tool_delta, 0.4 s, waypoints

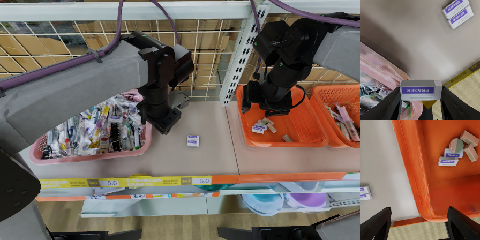R 222 396 276, 0 100 7, 98 1 -20, 61. L -54 420 239, -1 100 0, 74 1 -67, 41. Camera 554, 0 85 53, 100 0 0

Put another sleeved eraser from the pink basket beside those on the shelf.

R521554540499514501501 L531557534499500459493
